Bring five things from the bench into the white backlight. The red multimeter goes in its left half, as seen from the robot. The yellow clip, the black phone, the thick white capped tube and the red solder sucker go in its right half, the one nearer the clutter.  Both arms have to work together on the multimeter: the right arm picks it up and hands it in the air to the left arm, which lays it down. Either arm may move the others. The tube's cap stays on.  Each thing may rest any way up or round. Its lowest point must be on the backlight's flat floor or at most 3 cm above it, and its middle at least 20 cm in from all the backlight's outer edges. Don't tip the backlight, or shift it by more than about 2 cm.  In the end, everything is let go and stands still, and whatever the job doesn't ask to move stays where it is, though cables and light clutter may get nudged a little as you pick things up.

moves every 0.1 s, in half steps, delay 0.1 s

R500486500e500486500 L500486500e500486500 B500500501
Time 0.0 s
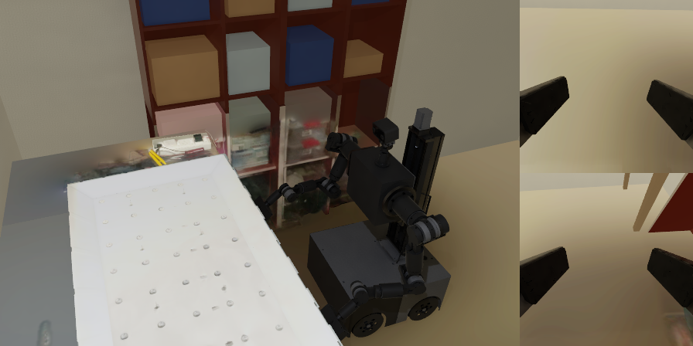C534 R478933754430568478472503596086e594891797 L555947568431568476468501595086e674894604 E500512

R498472499e498472499 L499472504e500472500
R496464499e498464499 L499466504e500464500
R498464499e498464499 L499466502e500464500
R498462499e500464500 L499464502e500466500
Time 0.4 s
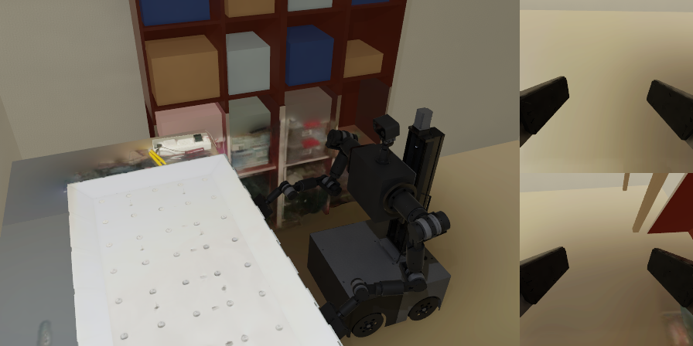C534 R478928754430568478472502596086e594886797 L555942568431568476468502595086e674889604 E500512

R498464499e498464499 L499464502e500466500
R498464499e498464499 L499464502e502464501
R498464499e498464499 L499464502e500464500
R498464499e498464499 L499466502e500466500
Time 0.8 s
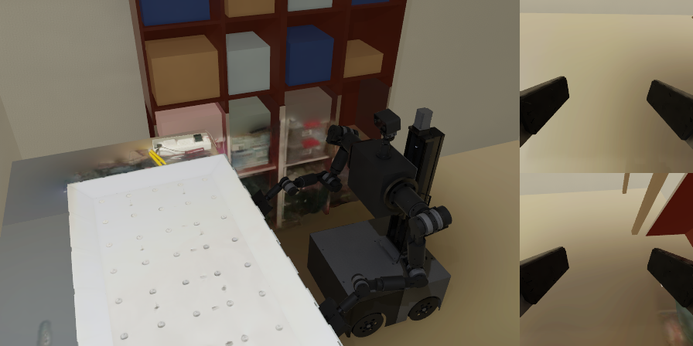C534 R478921754430568478472502596086e594879797 L555935568431568476468502595086e674882604 E500512

R498464499e499464502 L499466502e499466502
R499464502e499464502 L499464502e500464500
R499462502e500464500 L499464502e500464500
R498464499e498464499 L499464502e500464500
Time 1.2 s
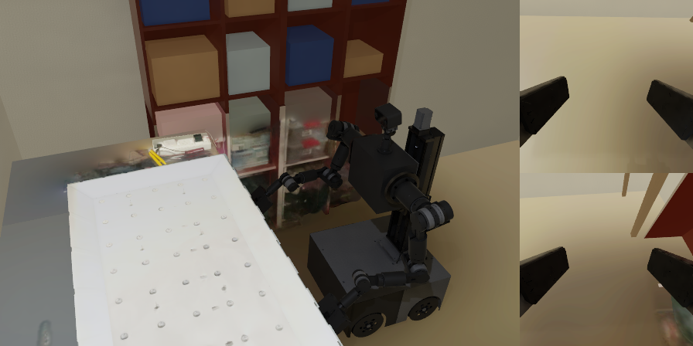C534 R478914754430568478472503596086e594872797 L555928568431568476468502595086e674875604 E500512

R498464499e498464499 L499464504e500466500
R500464500e500466500 L501466503e502466501
R500464500e500464500 L499466502e500464500
R498464499e498464499 L499464502e500464500
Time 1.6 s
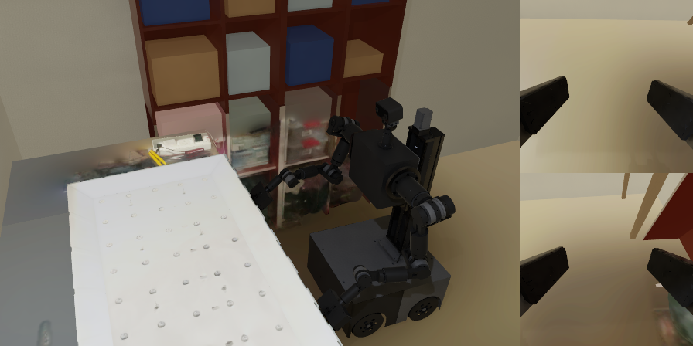C534 R478907754430568478472503596086e594865797 L555921568431568476468501595086e674868604 E500512

R498464499e498464499 L499464502e500464500
R498464499e500464500 L499466502e500464500
R498464499e500464500 L499464502e499464502
R500464500e500464500 L499464502e500466500
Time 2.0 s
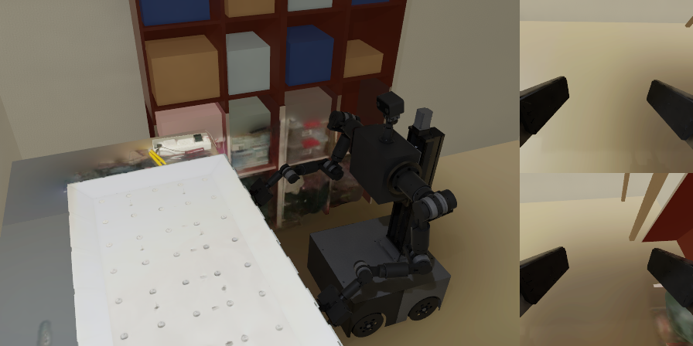C534 R478900754430568478472503596086e594858797 L555913568431568476468501595086e674861604 E500512

R500464500e500466500 L499466504e500466500
R498464499e500464500 L499466502e500466500
R498464499e498464499 L499464502e500464500
R500464500e500464500 L499464502e500464500
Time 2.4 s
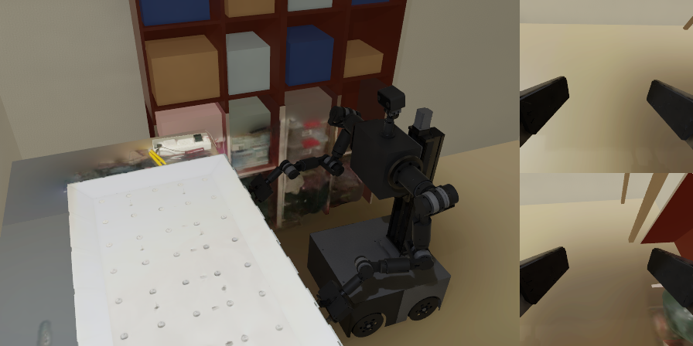C534 R478893754430568478472503596086e594851797 L555907568431568476468502595086e674854604 E500512

R500464500e500464500 L499464502e500464500
R498464499e500464500 L499464502e500464500
R498464499e498464499 L499466502e500466500
R500464500e500464500 L499466502e502466501
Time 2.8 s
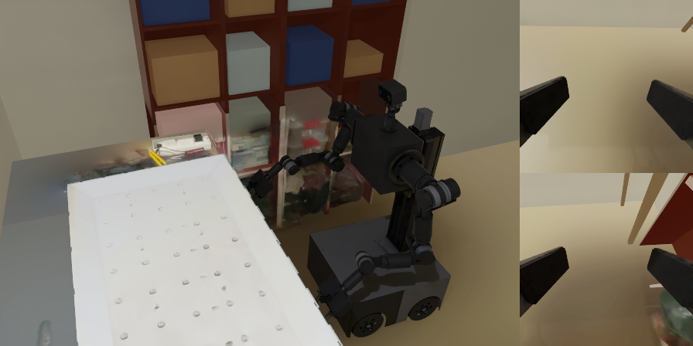C534 R478886754430568478472503596086e594844797 L555900568431568476468502595086e674847604 E500512

R500464500e500464500 L499464502e500464500
R498464499e498464499 L499464502e502464501
R498464499e498464499 L499464502e502466501
R500464500e500464500 L499464502e502466501
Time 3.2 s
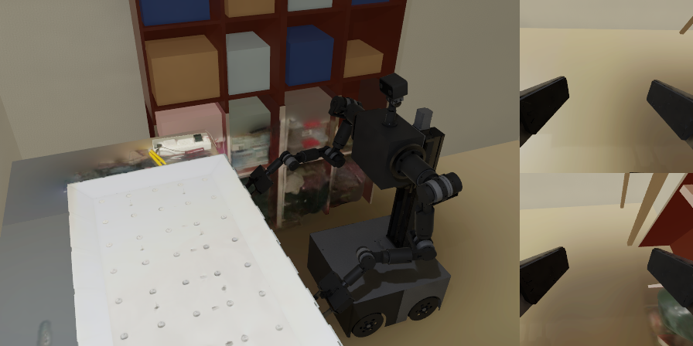C534 R478879754430568478472503596086e594837797 L555893568431568476468502595086e674840604 E500512

R500464500e500464500 L501466503e502464501
R498464499e498464499 L501466503e502464501
R498464499e497464501 L499464502e500466500
R497464501e497464501 L499464502e499466502
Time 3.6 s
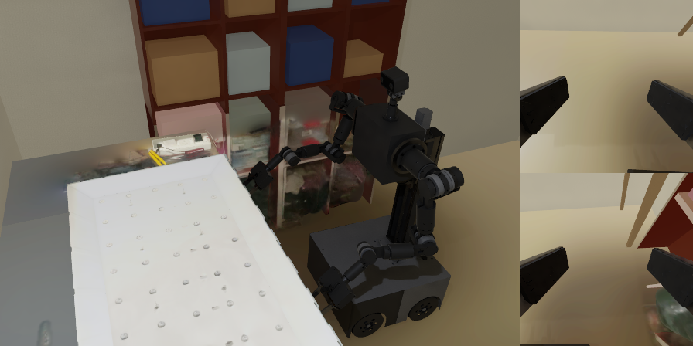C534 R478872754430568478472503596086e594830797 L555886568431568476468502595086e674833604 E500512

R497464501e500464500 L499464502e499464502
R500464500e500464500 L499466502e500464500
R500464500e500464500 L499466502e500464500
R498464499e498464499 L499464502e500464500
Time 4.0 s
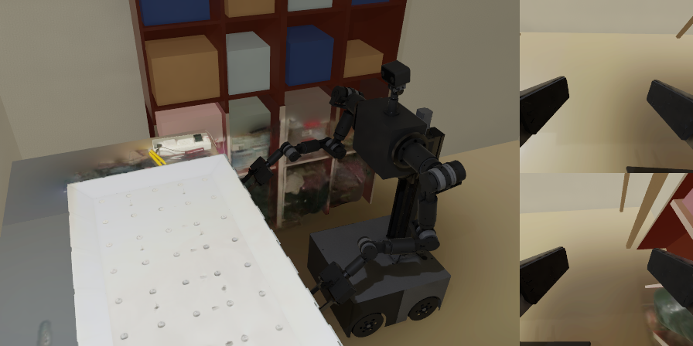C534 R478865754430568478472503596086e594823797 L555878568431568476468502595086e674826604 E500512

R498464499e498464499 L499464502e500466500
R500474500e500474500 L499474502e500474500
R500488500e500488500 L499488502e500488500
R498496499e500494500 Le500494500
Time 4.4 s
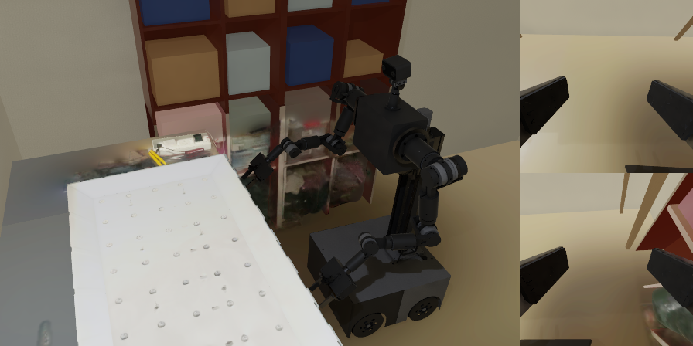C534 R478859754430568478472503596086e594818797 L555873568430567475468501595086e674821604 E499513

Re498494499 Le500494500
Re500494500 Le500494500
Re500494500 Le500494500
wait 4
E414643
E414643
E461596
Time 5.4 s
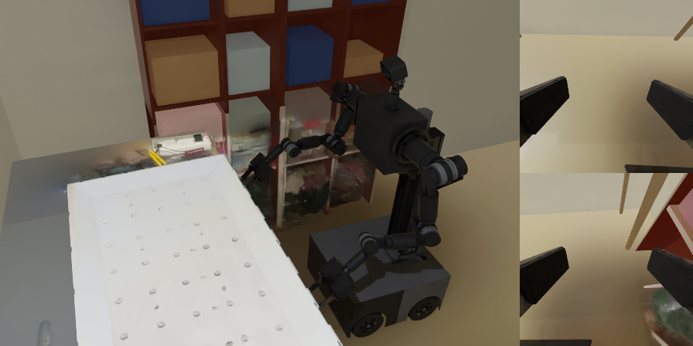C534 R478859754430568478472502596086e594818797 L555873568430568476468501595086e674821604 E490523

E494525
hold
hold
R504480508494506498489 L492478500
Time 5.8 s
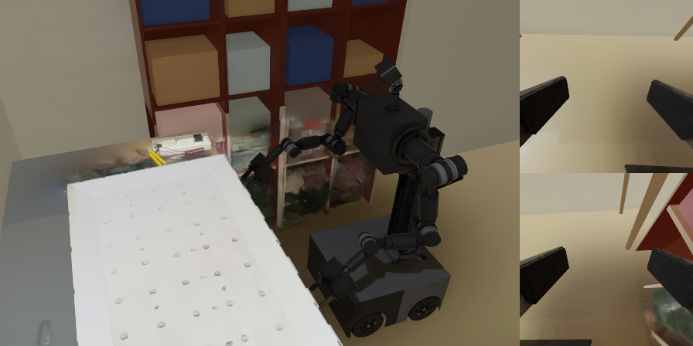C534 R478859754430568478472502596086e594818797 L555873568430568476468501595086e674821604 E483540

R510462518488512496489 L484456498
R513440528480518494488e497496532 L474428495502500498500
R517424534474524493490e495494538 L468410493
R519412540472528491490 L464396493502500498500
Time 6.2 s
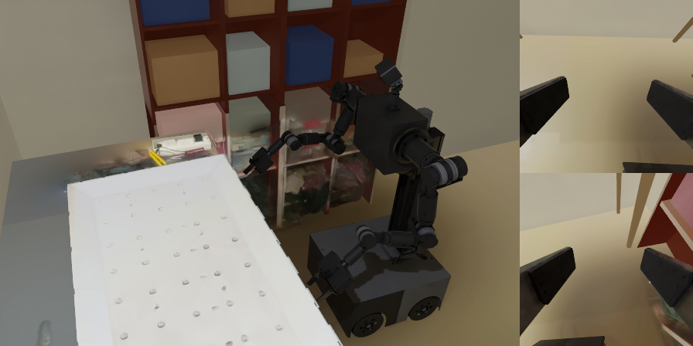C534 R480848758430567478483515597070e593818800 L551861567431569476468501595086e669820601 E483540

R519404542468530489492 L462388493502500496500
R513398538466530491492 L458384493
R509396532466530493494 L458384493502500498500
R503394528464528493493 L462386499502502500500
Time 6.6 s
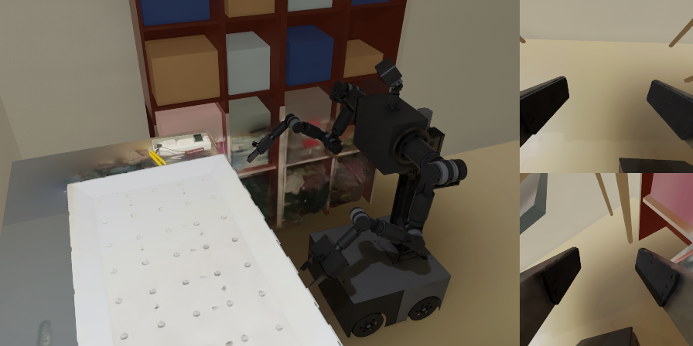C534 R484828767429567478508539592058e589817799 L543838566433571477468500595086e653817594 E483540

R499392526464528493494 L464384503500504502500
R495390524464528493493 L466384511498506506500
R496390522464528495494 L468382515498506510500
R496388522464528495492 L470382517498508510500
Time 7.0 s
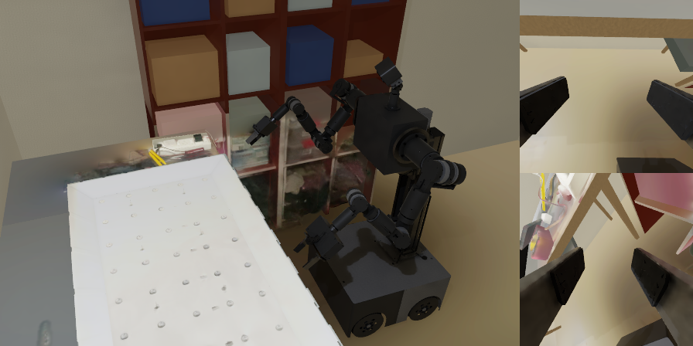C534 R484805773427564476530561573049e576811793 L535813567430569479471500596086e636808589 E483540

R496388522464528493493 L470382519498508512500
R496388522466528495493 L470384521498508512500e436448507
R494386522466528495494 L470384521496508512500e436442507
R496396520466526495500 L470382521498508512500
